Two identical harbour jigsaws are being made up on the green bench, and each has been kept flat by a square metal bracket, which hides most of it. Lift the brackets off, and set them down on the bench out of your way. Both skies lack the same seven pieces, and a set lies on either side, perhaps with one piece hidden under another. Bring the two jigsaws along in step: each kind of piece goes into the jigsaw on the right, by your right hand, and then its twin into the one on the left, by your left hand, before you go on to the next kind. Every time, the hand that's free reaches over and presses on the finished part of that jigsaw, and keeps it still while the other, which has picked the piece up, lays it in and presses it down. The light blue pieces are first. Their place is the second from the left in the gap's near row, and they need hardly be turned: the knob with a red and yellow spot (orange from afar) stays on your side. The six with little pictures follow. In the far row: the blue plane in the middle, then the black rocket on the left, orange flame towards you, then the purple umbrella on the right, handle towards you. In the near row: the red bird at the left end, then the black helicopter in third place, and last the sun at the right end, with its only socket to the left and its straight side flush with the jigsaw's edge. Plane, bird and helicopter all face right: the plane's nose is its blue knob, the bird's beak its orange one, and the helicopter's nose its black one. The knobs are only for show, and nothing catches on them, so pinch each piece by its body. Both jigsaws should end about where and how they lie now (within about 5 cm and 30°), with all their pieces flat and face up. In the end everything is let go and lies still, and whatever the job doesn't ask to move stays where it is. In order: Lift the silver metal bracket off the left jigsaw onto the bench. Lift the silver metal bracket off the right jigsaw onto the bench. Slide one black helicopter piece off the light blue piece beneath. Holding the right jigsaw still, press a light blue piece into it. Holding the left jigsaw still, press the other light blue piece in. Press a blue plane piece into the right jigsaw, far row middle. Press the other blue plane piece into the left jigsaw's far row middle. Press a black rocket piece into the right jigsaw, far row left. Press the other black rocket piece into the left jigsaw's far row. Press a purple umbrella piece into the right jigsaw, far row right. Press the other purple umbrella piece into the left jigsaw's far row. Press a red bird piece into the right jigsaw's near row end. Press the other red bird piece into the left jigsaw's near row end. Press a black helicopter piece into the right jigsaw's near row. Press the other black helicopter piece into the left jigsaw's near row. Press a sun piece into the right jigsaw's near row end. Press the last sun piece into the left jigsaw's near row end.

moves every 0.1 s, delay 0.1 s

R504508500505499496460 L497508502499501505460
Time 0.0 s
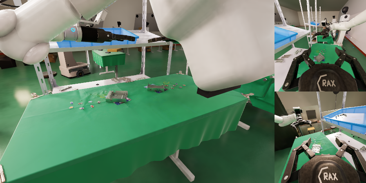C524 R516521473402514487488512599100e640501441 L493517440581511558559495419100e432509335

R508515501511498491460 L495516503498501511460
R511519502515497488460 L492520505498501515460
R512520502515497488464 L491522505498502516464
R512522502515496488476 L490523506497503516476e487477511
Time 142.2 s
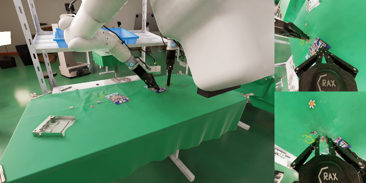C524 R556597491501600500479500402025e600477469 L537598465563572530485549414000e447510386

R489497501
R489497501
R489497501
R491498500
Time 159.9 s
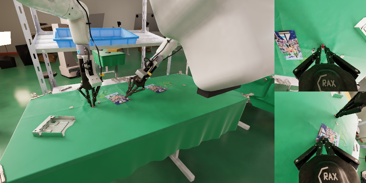C524 R483596435437572470424451543000e600505459 L438600415501600497421499439012e426477371

L498501498
L498501498
L498501498
L498501498
L498501498
L498501498
L498501498
L498501498
L498501498
L498501498
L498501498
R500502500 L501493502499497500495
R500503500 L504485506499494500490
R501504500 L511484514500488500504
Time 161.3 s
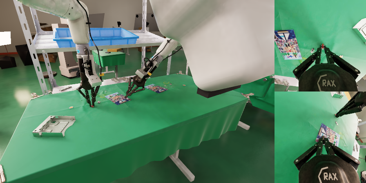C524 R483596435437572470424451542000e600506459 L438599414501600496423498436012e426477371

R500504500 L514487520501483501500
R500503501 L513493518501482501500
R499502501 L512496516502483500500
L510498514501482500500
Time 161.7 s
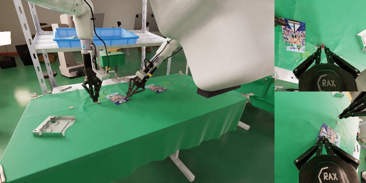C524 R483597435437572470424451542000e599506459 L442595419501600496441497419012e428475376

R499502501 L510499515501482500500
L511500514501482500500
L510501513501481500500
L510500514501481500500
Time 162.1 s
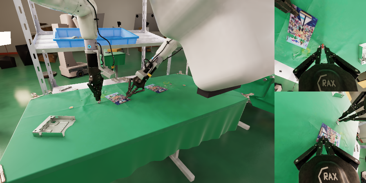C524 R483597435437571470424451542000e599506459 L445595423501600497467497406012e429475380

L510500514501482500500
L511500514501482500500
L511500514501481499500
L511500514501482499500
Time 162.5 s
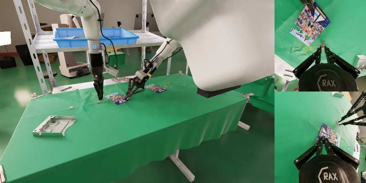C524 R483597435437571470424451542000e599507459 L448596427501600497495497400012e431475383

L511500513501481500500e506496510
L512500513501482500500e506497510
L511499514501482499500
L511500514501481499500
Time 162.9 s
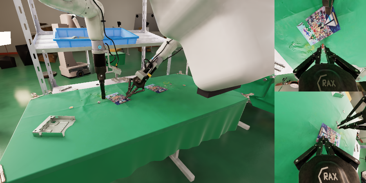C524 R483597435437571470424451542000e599507459 L451596431502600498524498403012e434475387

L512500513501481499500
L513501515501482499500
L512501516501483499500
L510500511501490500500
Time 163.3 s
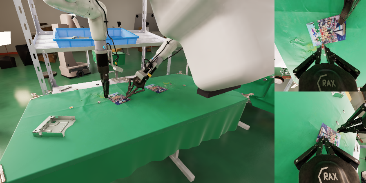C524 R483597435437571470424451543000e599507459 L455597435503600499550498414012e436476390

L509500510501494500500
L508500510501494499500
L508501510500493499500
L509500508500494499500
